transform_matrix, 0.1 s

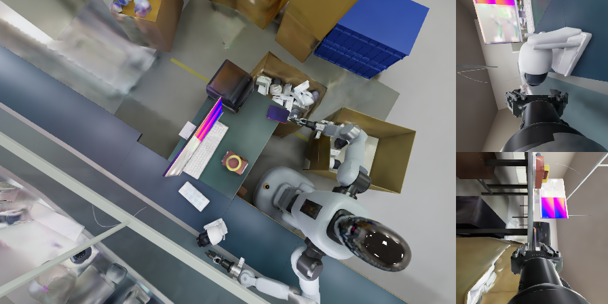R 315 -519 0, 97 25 -1, 1 0 100, 35. L 362 573 150, 97 7 -24, -25 15 -96, 101. Camera 526 38 1528, 4 -6 -100, -85 -52 0
right matrix: -0.252 0.012 0.968 0.315 0.968 -0.004 0.252 -0.519 0.007 1.000 -0.011 0.000; gripper: 0.035
left matrix: 0.029 -0.251 0.968 0.362 -0.986 0.150 0.069 0.573 -0.162 -0.956 -0.243 0.150; gripper: 0.101

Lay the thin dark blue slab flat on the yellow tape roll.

right matrix: -0.239 -0.002 0.971 0.319 0.971 0.002 0.239 -0.525 -0.002 1.000 0.001 0.004
left matrix: 0.028 -0.251 0.968 0.362 -0.986 0.151 0.067 0.573 -0.163 -0.956 -0.243 0.150; gripper: 0.102
